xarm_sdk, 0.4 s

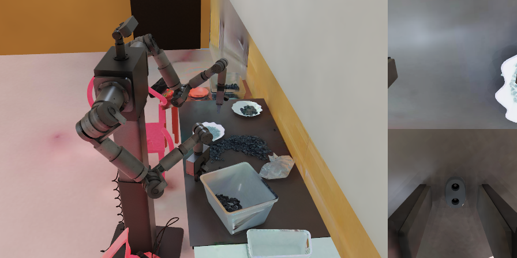R 370 -129 15, 0 0 -100, -44 -90 0, 29. L 444 420 100, -5 0 -100, 0 -100 0, 80. Camera 499 -1560 1294, -9 82 -56, 99 10 0
right.set_servo_cartesian([369.7, -129.5, 14.8, -179.7, -0.1, -26.1])
right.set_gripper_position(310)
left.set_servo_cartesian([443.9, 420.2, 99.8, -179.9, 2.7, 0.3])
left.set_gripper_position(849)

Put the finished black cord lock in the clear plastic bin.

right.set_servo_cartesian([371.3, -130.8, 14.1, -179.9, -0.3, -26.0])
right.set_gripper_position(261)
left.set_servo_cartesian([443.9, 420.2, 99.8, -179.9, 2.7, 0.4])
